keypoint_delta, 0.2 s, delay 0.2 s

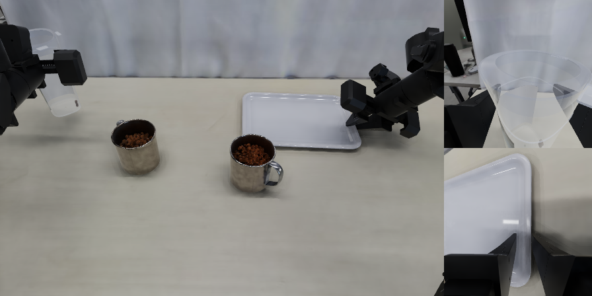R 304 446 520, -37 86 35, 91 41 -6, 20. L -355 306 563, -7 15 99, 100 0 7, 69. Camera 465, 1 71 70, 100 -1 0

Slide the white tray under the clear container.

R500501500517507499480490502 L500500500482500499519500501
